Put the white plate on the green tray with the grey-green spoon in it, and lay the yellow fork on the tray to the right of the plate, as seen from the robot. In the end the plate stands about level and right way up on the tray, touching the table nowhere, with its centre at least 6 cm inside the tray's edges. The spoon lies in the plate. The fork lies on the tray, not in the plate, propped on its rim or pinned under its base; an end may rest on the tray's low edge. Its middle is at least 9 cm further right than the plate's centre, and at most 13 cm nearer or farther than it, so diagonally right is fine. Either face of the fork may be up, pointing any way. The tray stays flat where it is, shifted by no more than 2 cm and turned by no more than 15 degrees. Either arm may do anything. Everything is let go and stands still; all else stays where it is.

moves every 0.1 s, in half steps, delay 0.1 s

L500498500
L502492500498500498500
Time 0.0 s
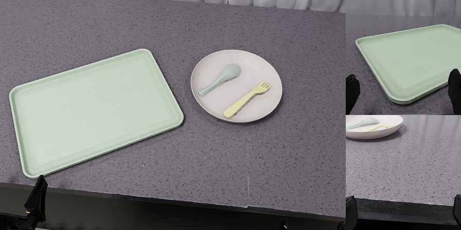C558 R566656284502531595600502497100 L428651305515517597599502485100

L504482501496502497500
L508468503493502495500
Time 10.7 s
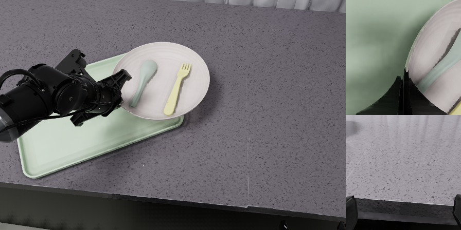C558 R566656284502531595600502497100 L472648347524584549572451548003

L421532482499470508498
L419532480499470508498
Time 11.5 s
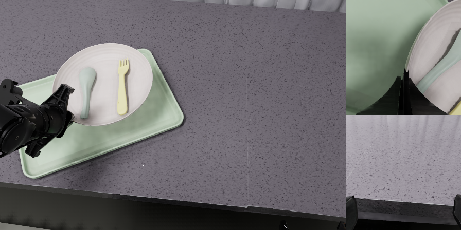C558 R566656284502531595600502497100 L447647335509582557548447570003

L434556486492488515498
L435560484490490515498
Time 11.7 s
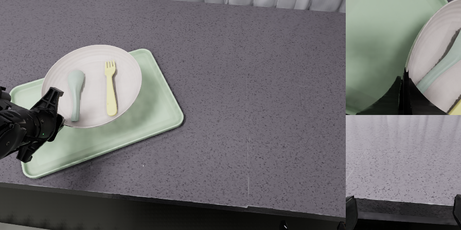C558 R566656284502531595600502497100 L442647333506582557545447572003

L445554493492492513498
L460556501492498513498
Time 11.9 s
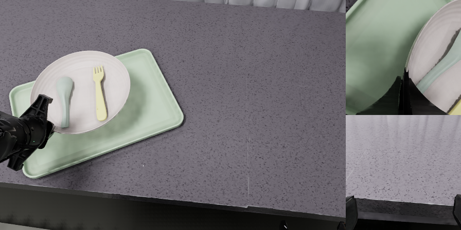C558 R566656284502531595600502497100 L437649331503583556541448575003

L472558506494504513498
L481562507492506513498
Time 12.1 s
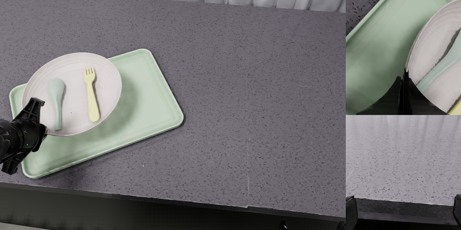C558 R566656284502531595600502497100 L434651330502582557539447576003

L485560506492506513498
L489554507492506513498
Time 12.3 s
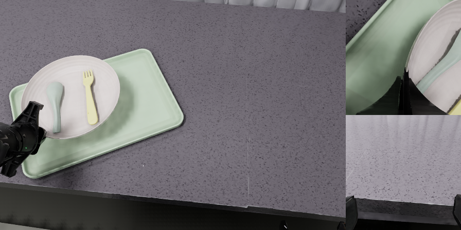C558 R566656284502531595600502497100 L433653329501582557539447575003

L491552509492506513498
L491552509492506513498
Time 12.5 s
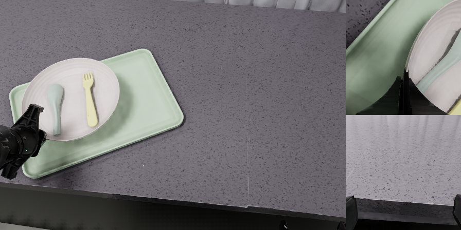C558 R566656284502531595600502497100 L433654329502582557539447575003

L491554509490506513498
L491554509490506513498
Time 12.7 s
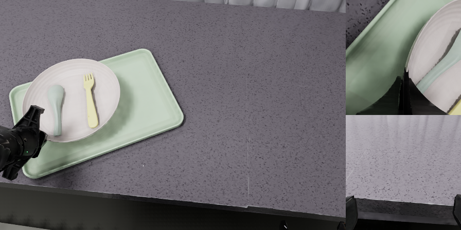C558 R566656284502531595600502497100 L433655329502582557540447575003

L491550509490506513498
L491548509490506513498
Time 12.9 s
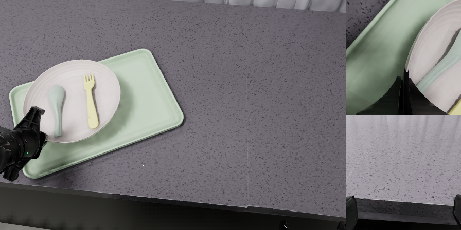C558 R566656284502531595600502497100 L433656329502582558540446575003

L491546509490506513520
L491546509488506514520
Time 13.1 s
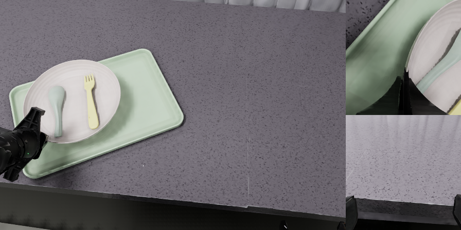C558 R566656284502531595600502497100 L433656329502581558540446574005

L491546509488506514514
L491548505486506516500
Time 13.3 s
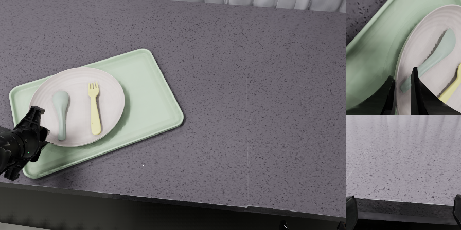C558 R566656284502531595600502497100 L433656330503581559540445574021

L492546503486506514500
L494538499487504510500
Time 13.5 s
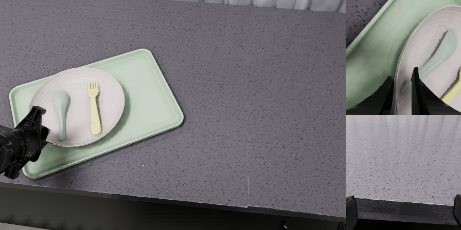C558 R566656284502531595600502497100 L433657331501581558542447574021

L496528497491502505500
L498516496494500503500
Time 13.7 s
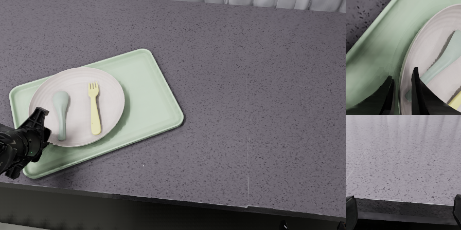C558 R566656284502531595600502497100 L432660331500583556543450575021

L498510496
L498506496
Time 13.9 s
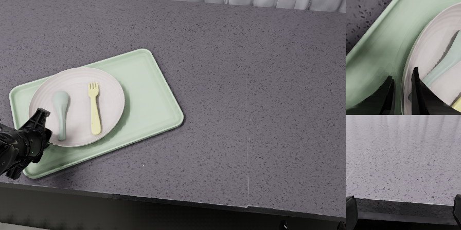C558 R566656284502531595600502497100 L432661331499584555544451575021

L499504496
hold
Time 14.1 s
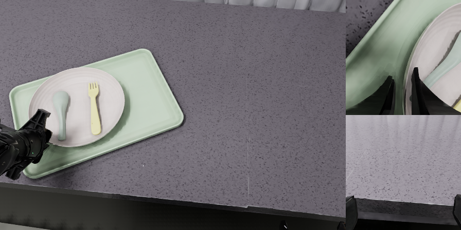C558 R566656284502531595600502497100 L432661330499584554544452575021

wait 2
L498476488
L501452476498502502500
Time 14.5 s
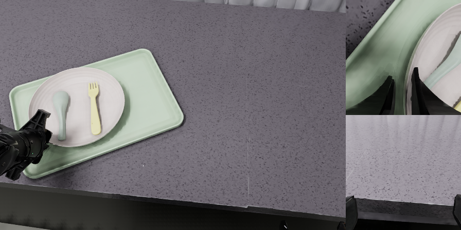C558 R566656284502531595600502497100 L432661330499584554544452576021

L511432476500514512500
L524420483500526518500
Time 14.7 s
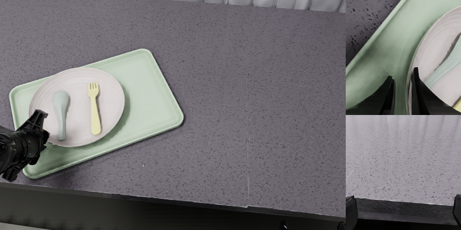C558 R566656284502531595600502497100 L431658329498584553545453576021

L536432499499536524505
L540444511500540530505
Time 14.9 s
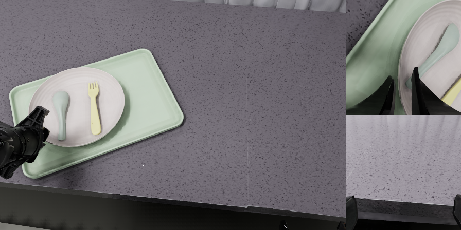C558 R566656284502531595600502497100 L434653328498585553552455573022

L541460523500540532511
L542474529498540534509
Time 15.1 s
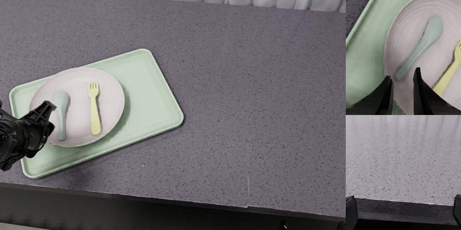C558 R566656284502531595600502497100 L437648329498584554563459566027

L540480531498540534515
L541480533500540534511
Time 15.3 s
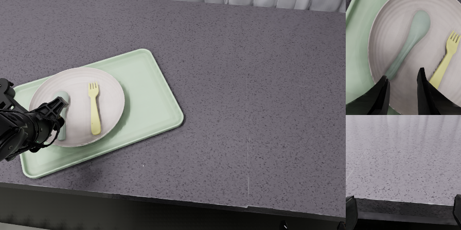C558 R566656284502531595600502497100 L441647332497584554573465559036

L539478533500540534515
L539478533500540534511
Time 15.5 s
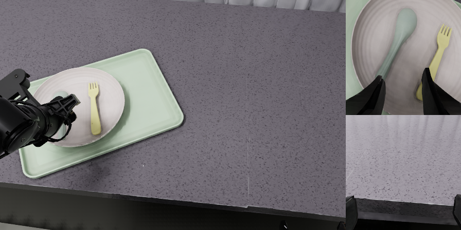C558 R566656284502531595600502497100 L445646335496584554582472550046

L538476531500538532512
L534476528500534528507
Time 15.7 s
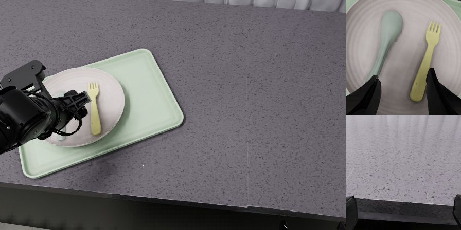C558 R566656284502531595600502497100 L448645338495584554589479541054

L527476523501528524500
L520478518501522520500
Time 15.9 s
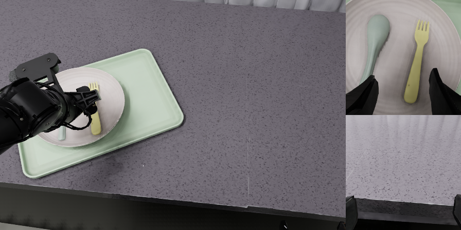C558 R566656284502531595600502497100 L451645341495584554593485533059

L516478514502518518500
L511478511502514514500
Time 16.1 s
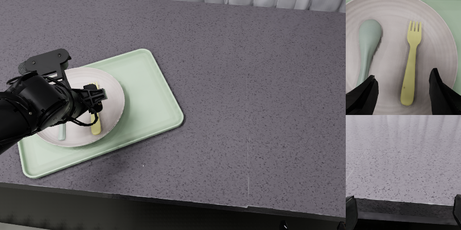C558 R566656284502531595600502497100 L454644342494584554596490527059

L509478509504512512500
L509478507504510512500
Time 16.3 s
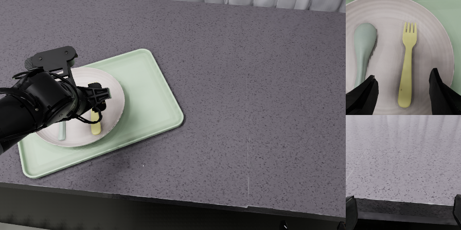C558 R566656284502531595600502497100 L455644344494584554597492523059

L509478507503510510500
L507476507503510510500
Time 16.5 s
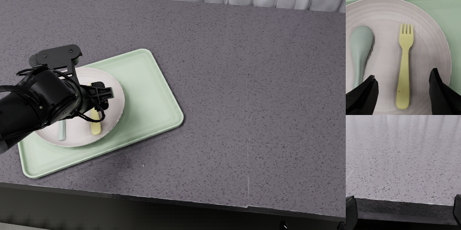C558 R566656284502531595600502497100 L456644344493584554598494521059

L502476504503506508500
L500478500503504506500
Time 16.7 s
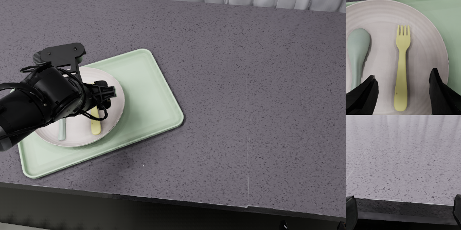C558 R566656284502531595600502497100 L457644345493584554598496519059

L496480497
L496480497
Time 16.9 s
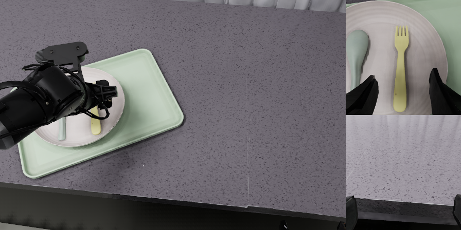C558 R566656284502531595600502497100 L457644346493584554598497518059

L496478497
L496478497
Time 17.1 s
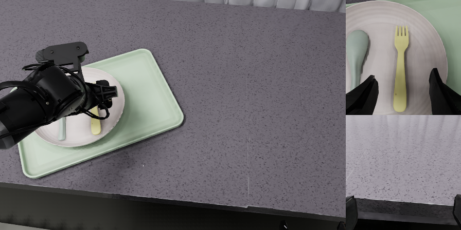C558 R566656284502531595600502497100 L457644346493584554598497518059

L496482497
L496486497
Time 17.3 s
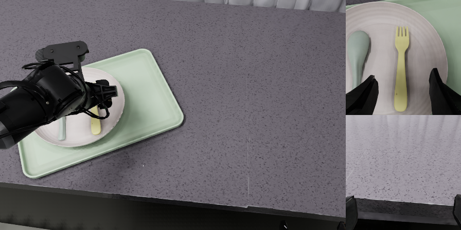C558 R566656284502531595600502497100 L457643346492584554598498517059

L498488498
L498490498
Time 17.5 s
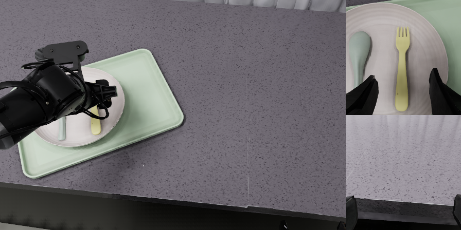C558 R566656284502531595600502497100 L457642345492584554598498517059

L500494498
hold
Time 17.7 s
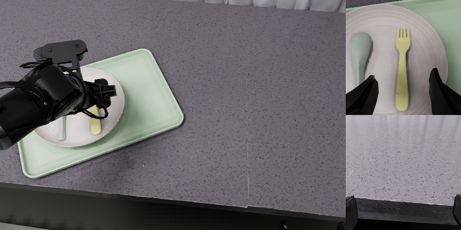C558 R566656284502531595600502497100 L457642345492583555599498517059

hold
hold
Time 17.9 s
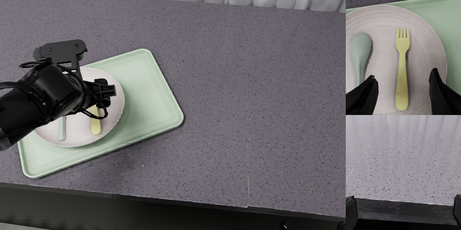C558 R566656284502531595600502497100 L457641345492583555599498517059

hold
L499530508496500501495
L498558516490498499495
L498584518486498500494
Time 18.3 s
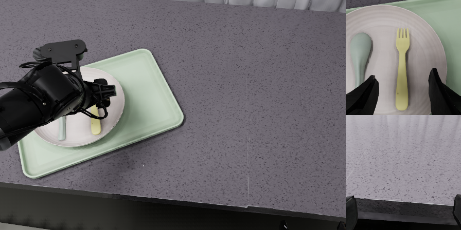C558 R566656284502531595600502497100 L457642345492583555599498517056

L498604518482498498494
L500596512484498498494
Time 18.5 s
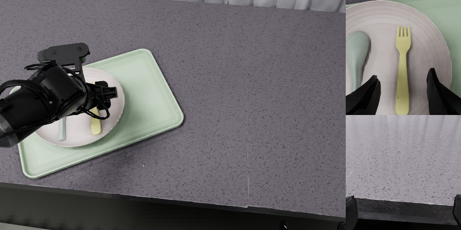C558 R566656284502531595600502497100 L457647347491585552598499517053

L501576508488500498494
L502560504492500497494
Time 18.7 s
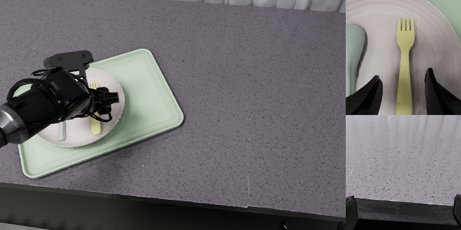C558 R566656284502531595600502497100 L456654348491587549598500518048

L502552500496498497494
L502550498496498497494
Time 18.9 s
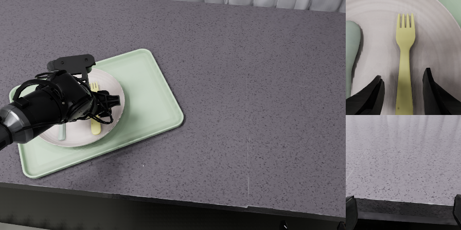C558 R566656284502531595600502497100 L456658348491587548599500517044

L500538498496496497494
L498526500498498498494
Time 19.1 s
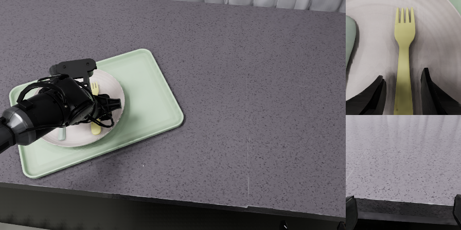C558 R566656284502531595600502497100 L457660348492588548599500517040

L498518500498498498495
L498516498
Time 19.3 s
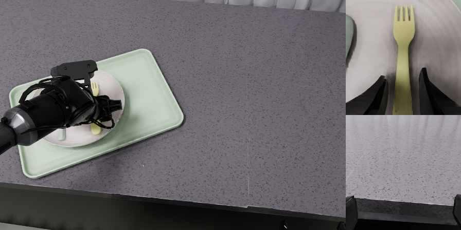C558 R566656284502531595600502497100 L457661348492587548599500517036

L496516499496496499494
L496516499496496499495
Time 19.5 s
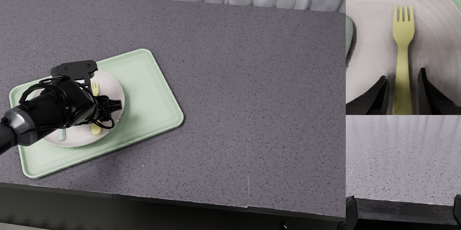C558 R566656284502531595600502497100 L457661348492587548599500517034

L498514498498496498494
L500510498498498498494
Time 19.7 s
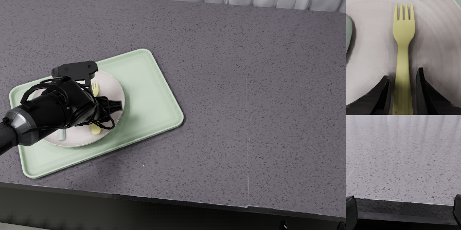C558 R566656284502531595600502497100 L457662348492588547599500517030

L500504498498498498494
L500502500500500498494
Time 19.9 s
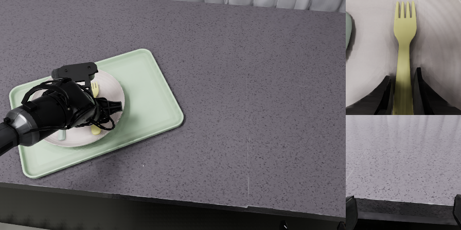C558 R566656284502531595600502497100 L457663348492588547598500518026

L500500498500500500494
L502500498500500500494
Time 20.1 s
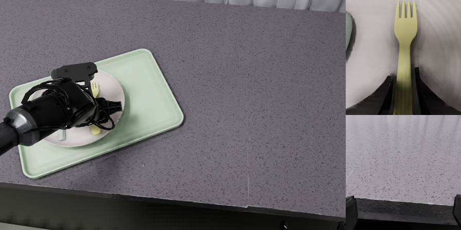C558 R566656284502531595600502497100 L456663348492588547598499518022

L502498498500500500494
L500500500500500500494
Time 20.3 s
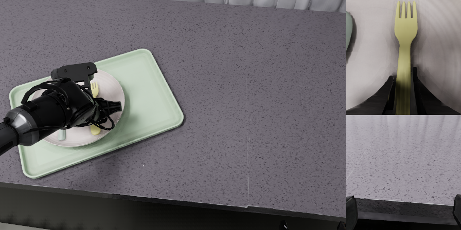C558 R566656284502531595600502497100 L456663348492588547598499518018

L500500500500500500494
L500498500500500500495
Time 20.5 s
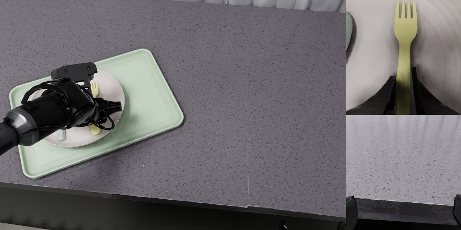C558 R566656284502531595600502497100 L456663348492588547598499518017

L500500500500500500507
L500480498
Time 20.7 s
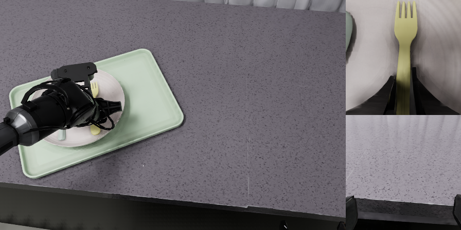C558 R566656284502531595600502497100 L456663348492588547598499518017

L500460498
L498436498
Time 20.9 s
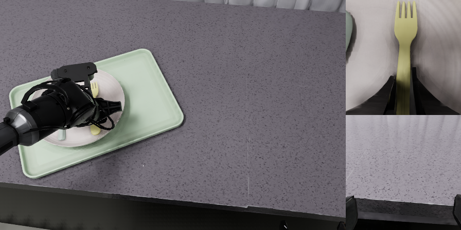C558 R566656284502531595600502497100 L456663348492588546598499518017

L498416498
L498432498
